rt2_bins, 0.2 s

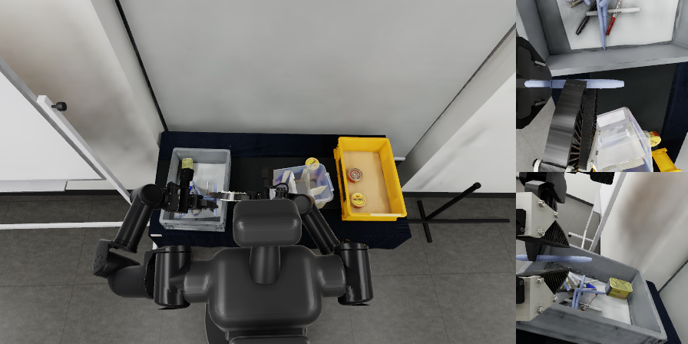R 420 177 225, 29 83 -47, 29 -55 -79, 36. L 370 187 208, 16 -54 -83, -18 -84 51, 8. Camera -124 36 1492, 46 -3 -89, -2 -100 2

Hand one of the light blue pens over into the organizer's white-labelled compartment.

0 129 131 125 128 128 128 160 128 129 127 128 127 128 255
